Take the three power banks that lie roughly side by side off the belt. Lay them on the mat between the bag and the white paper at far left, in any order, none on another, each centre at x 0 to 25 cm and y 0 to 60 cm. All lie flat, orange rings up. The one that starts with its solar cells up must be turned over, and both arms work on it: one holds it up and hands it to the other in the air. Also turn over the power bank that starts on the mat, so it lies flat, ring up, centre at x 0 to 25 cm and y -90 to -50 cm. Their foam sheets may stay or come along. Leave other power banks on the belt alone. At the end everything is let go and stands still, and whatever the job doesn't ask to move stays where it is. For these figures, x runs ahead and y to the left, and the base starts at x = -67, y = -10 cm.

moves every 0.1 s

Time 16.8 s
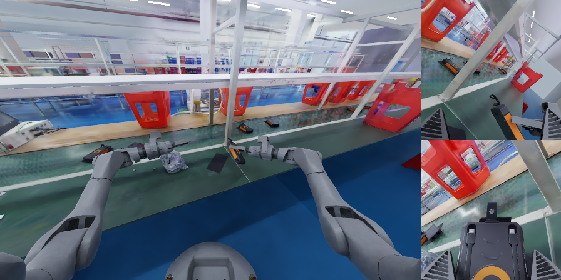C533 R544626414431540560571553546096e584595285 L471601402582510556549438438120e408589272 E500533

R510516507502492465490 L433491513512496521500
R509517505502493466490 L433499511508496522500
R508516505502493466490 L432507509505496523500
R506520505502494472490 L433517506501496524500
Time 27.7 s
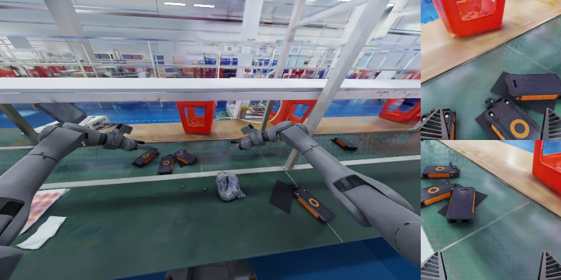C534 R529620407432561541551500586119e594582291 L404618404542564564583500445120e384560267 E500533

B515517507
B515517507
B515517508
B516517508
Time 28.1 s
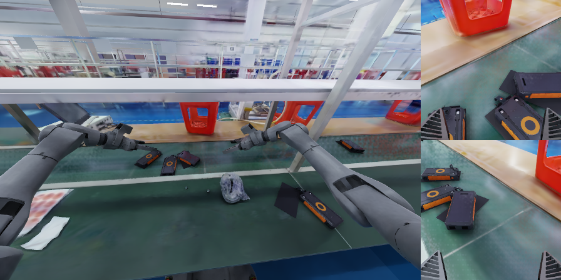C534 R528617407432561541551500586119e594580290 L404616404542564564583500445120e384558267 E500533

B516516508
B516516507
B516516507
B516517507
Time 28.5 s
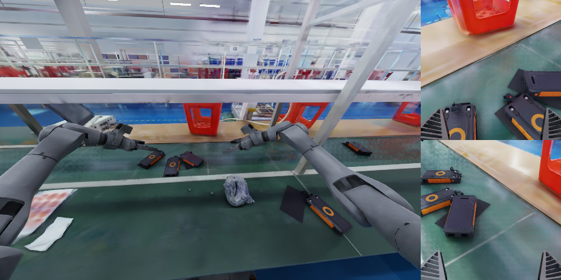C534 R526621407432561541552500585119e591583290 L402619405543564564583500444120e381561268 E500533

B516517507
B516517507
B516517507
B516516507
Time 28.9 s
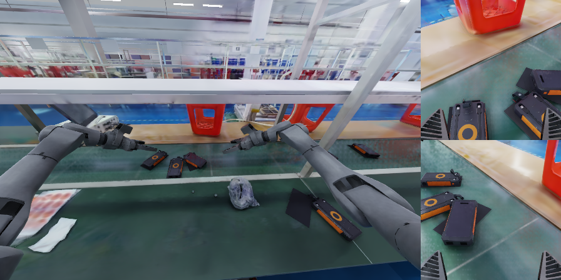C534 R528621407432561541551500586119e594583291 L404619404542564564583500445120e384562267 E500533

B516516508
B516516508
B512513505
B509509503
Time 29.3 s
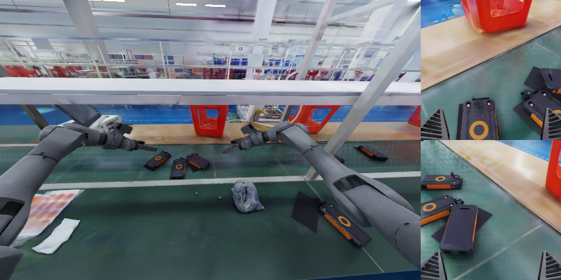C533 R531617407432561542552500585119e595579289 L406615405543564563583500444120e385558268 E500533

B506506502
hold
hold
hold
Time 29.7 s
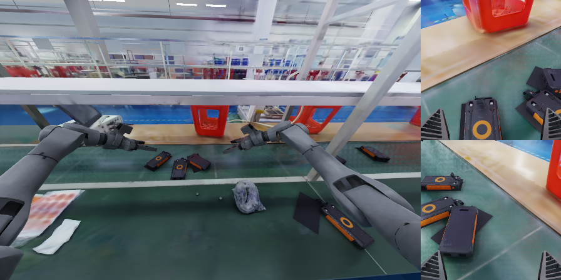C533 R531617406432561542552500585119e595579289 L406615405543564563583500444120e384558268 E500533

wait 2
L499507501
L498513502499499500500
L496529503498498501500
L494538505498497502500
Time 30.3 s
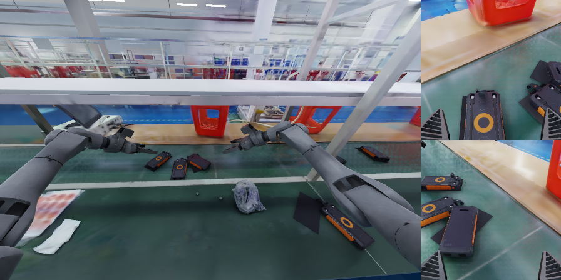C533 R531617406432561542552500585119e595579289 L404624405541566563584500446120e386560269 E500533

L495543505498497502500
L495542506499497501500
L496531505499497501500
L498520504
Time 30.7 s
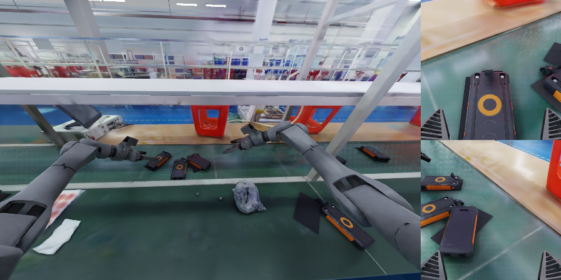C533 R531617406432561542552500585119e595579289 L402638406537569563586500449120e388564271 E500533

L500508503
L500502502
L500498502
L500498502
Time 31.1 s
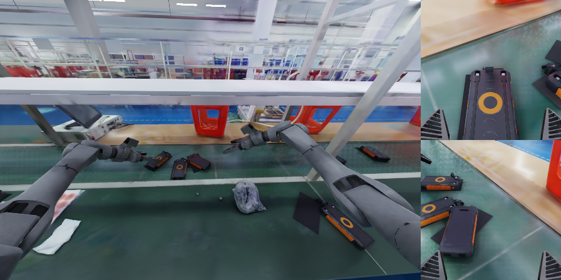C533 R531617406432561542552500585119e595579289 L402640407537569563587500450120e389564272 E500533

L500499502
hold
hold
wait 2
L502504504498500501500
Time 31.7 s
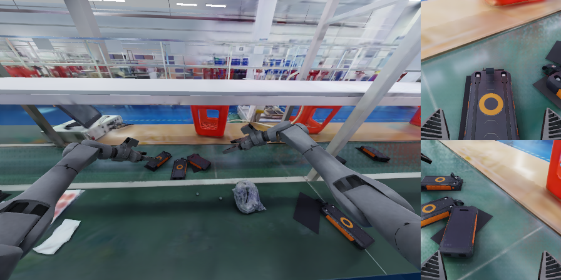C533 R531617406432561542552500585119e595579289 L402640407537568563586500450120e389564272 E500533

L503510507496500502500
L505514514495499502500
L508519519495499502500
L511519522497499501500
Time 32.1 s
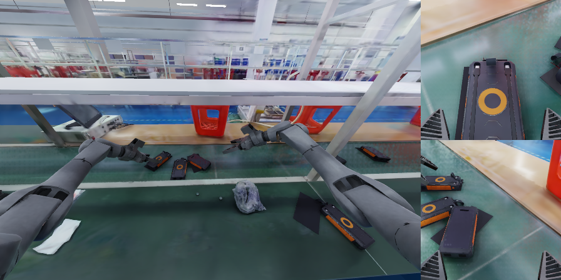C533 R531617406432561542552500585119e595579289 L404648411533575558587500450120e393563281 E500533

L511516523
L509513518
L508509514
L505505509
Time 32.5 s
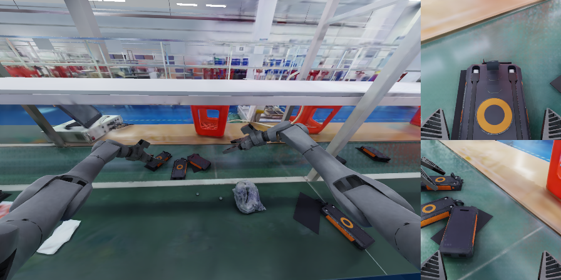C533 R531617406432561542552500585119e595579289 L407655418533575558587500450120e399562291 E500533

L504503506
L502501503
hold
L500499501499500500460
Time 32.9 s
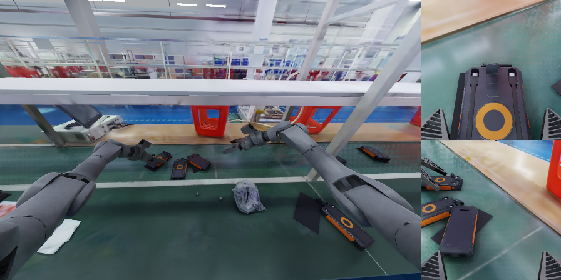C533 R531617406432561542552500585119e595579289 L408656419533575558587500450111e400561292 E500533

L500500500499500500460
L501497500500500500460
L500496500500500500460
L498498499500500500460
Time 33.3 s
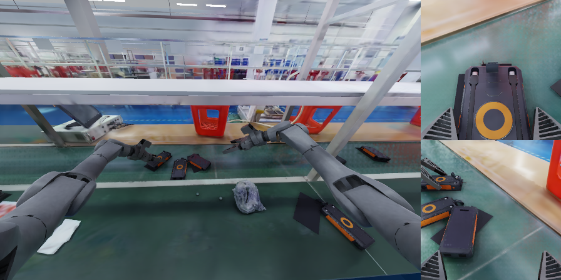C533 R531617406432561542552500585119e595579289 L408655419533575557586501450096e401561293 E500533

L498499499500500499460
hold
L500498501
L501496502
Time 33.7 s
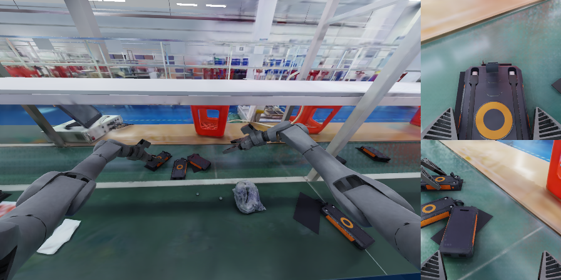C533 R531617406432561542552500585119e595579289 L407655419533575557587500450096e400561293 E500533

L501497501
L501499500
L501499501
hold
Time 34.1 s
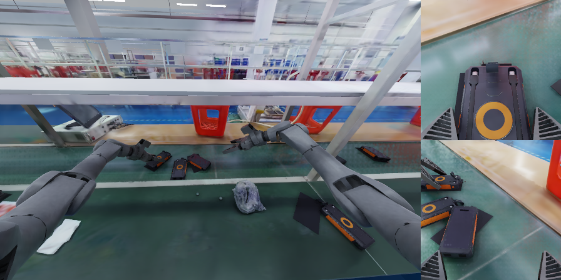C533 R531617406432561542552500585119e595579289 L408655419533575557587500450096e400561293 E500533

hold
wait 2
L500496500
L500491500
L498479497
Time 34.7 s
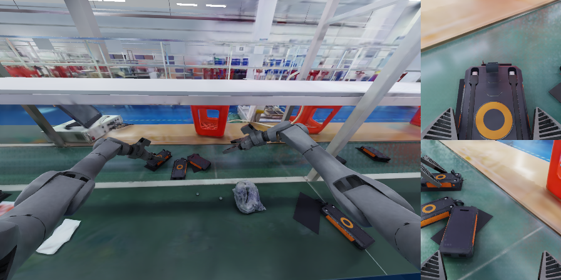C533 R531617406432561542552500585119e595579289 L409651420534574558586500449096e399560291 E500533

L497471493
L494468479499498501490
L492470467499497501490
L487487446498497502490
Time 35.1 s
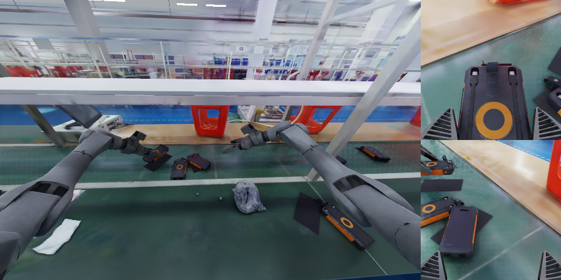C533 R531617406432561542552500585119e595579289 L408636413533573560587500451096e392562279 E500533

L485499433498497502490
L485512422497496502490
L487517418496496501490
R494502498501500499500 L489520415496497501490
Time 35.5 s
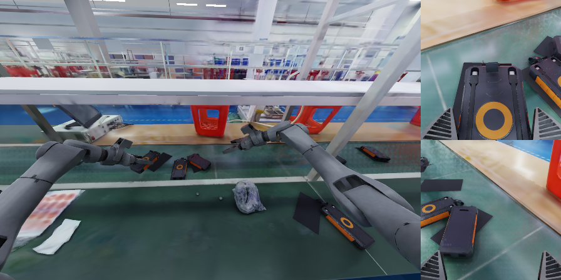C533 R531617406432561542552500585119e595579289 L402632390530572563590501456096e385566255 E500533

R487504496 L489519415496497501490
R473511491501498498500 L492518415496496500490
R463516489501497497500 L493517416496495500490
R450517487501499498500 L495515417496493500490
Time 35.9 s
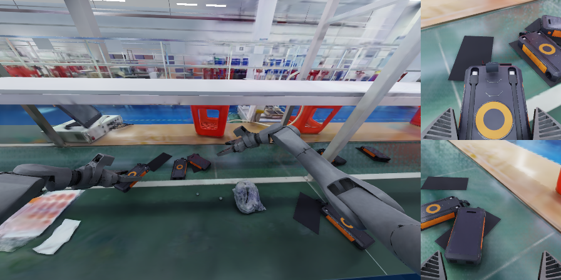C533 R519620404434562542551496586119e591583288 L396632357525572564593501462096e387568222 E500533

R443517487 L495512418496492500490
R444525489498503502500 L494517430496492500490
R450529495497505503500 L494523441496493500490
R461535498497504502500 L495529461498495500490
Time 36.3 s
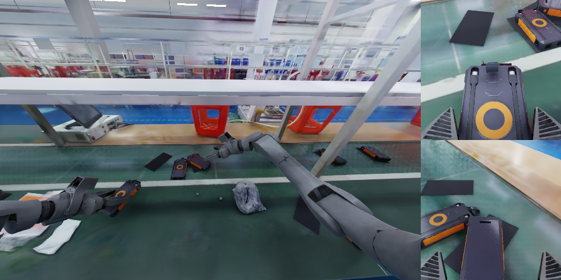C533 R499630402435561544555498584119e579589287 L395638333520574564596500471096e396569200 E500533

R471536500498502501500 L495534476499497501490
R483528502 L497534488
R490521502 L497530495
R496511502 L497519498
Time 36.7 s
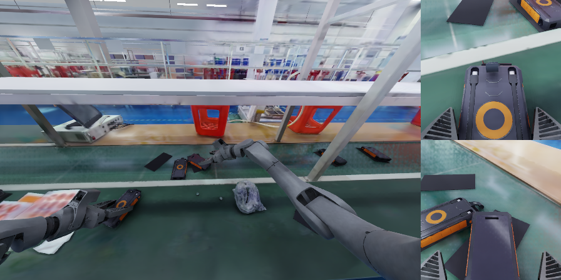C533 R493640403435562544556500583119e573591286 L395650329519575564596499472096e401570195 E500533

R499505500 L496511499
L497505500500499501525
L498502499500499501525
L498501499500500501524
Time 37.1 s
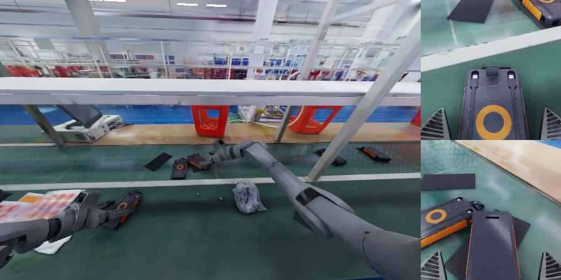C533 R493640403435562544556500583119e573591286 L394651329518575564596500473117e401571195 E500533

L497502499499500501505
L497502498
L497502498
L498502498
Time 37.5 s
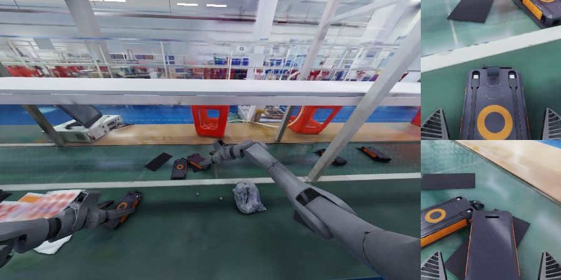C533 R493640403435562544556499583119e573591286 L394651329518575564596500473119e401570195 E500533

L499502499
L499501499
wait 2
R498503502499500498500 L499493498
R496507504497500496500 L499486497
R490511509496500495500 L502472495
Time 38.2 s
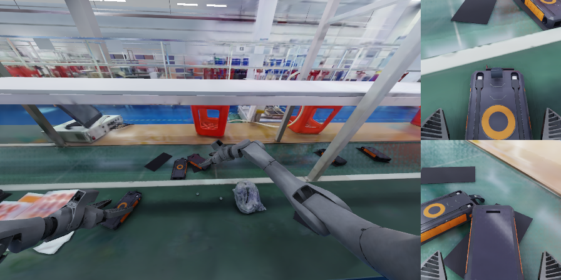C533 R492644403437565542556500583119e570590288 L393647328517575564596501473120e401569195 E500533

R486514513496500494500 L504463494501501499500
R482515515497500495500 L514461500503504498500
R481515517498500497500 L523463507505506497500
R483511514 L535471519508508496500
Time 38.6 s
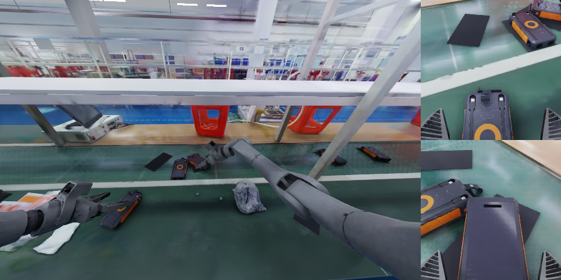C533 R486652407442571539556500583119e561585295 L397634329521572566595500469120e400567193 E500533

R486506511 L544478529511510495500
R491503507 L546483533511511495500
R494501505 L540486531510510496500
R497498504 L529489523508507497500
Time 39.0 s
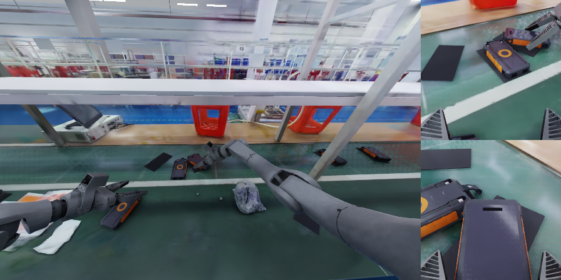C533 R483656410442571539556500583119e556582297 L415628341535561571590499456120e400572197 E500533

R498497503 L520491516506505498500
R499496502501500500460 L510495508503502499500
R499496501501500500460 L504497503
R500496501500500500460 L501498501
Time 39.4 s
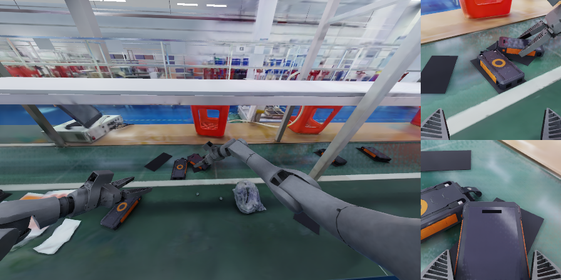C533 R482655410442571539556500583099e556582297 L418627344538558572589500454120e401573199 E500533

R500496501500500500460 L501498501
R500495501500500500460 L501498501
R499496501500500500460
R499496501
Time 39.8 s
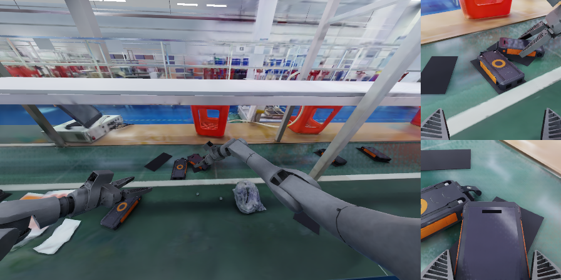C533 R483655410442571539556500583099e556582297 L418626344538558572589500454120e401574199 E500533

R499496501
R499496501
R499496501
R499497501
hold
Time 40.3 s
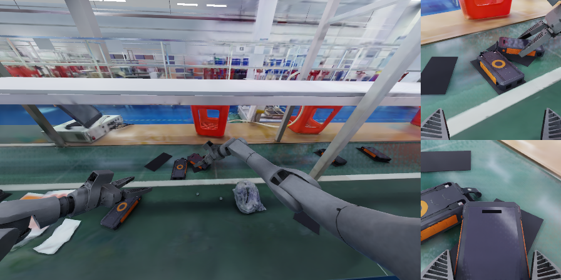C533 R482654410442571539556500583099e556582297 L418626344538558572589500454120e401574199 E500533

hold
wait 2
R500496500 L505497504500500497500
R500491500 L511494507500500493500
R501478500500500503490 L522490514500500486500
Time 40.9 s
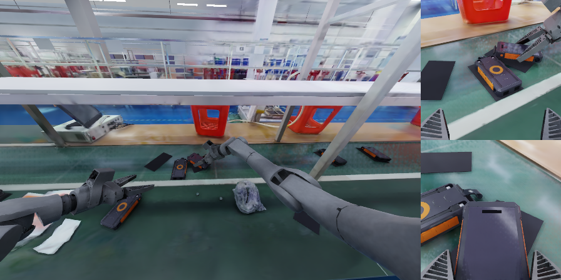C533 R482651410441571539555500583099e557582298 L422624346542555573588494453120e401576202 E500533

R502467500499501505490 L531485520500501480500
R506457497496502510490 L539479528500500474500
R509452493493503516490 L545475533499500470500
R515453492491504523490 L547473535500500468500
